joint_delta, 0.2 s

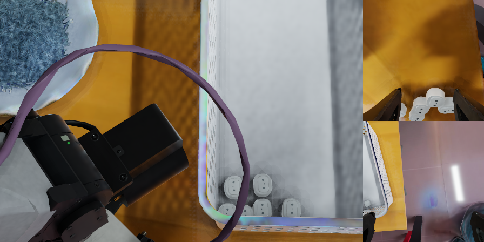R joints -12 75 90 -79 -6 -12, 273 -270 300, 45 1 -89, 2 -100 0, 90. L joints -39 78 31 -45 -11 70, 150 151 20, 8 17 -98, -94 33 -2, 49. Camera 25 -6 770, 33 10 -94, 29 -96 0

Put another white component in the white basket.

L509509492498504497462
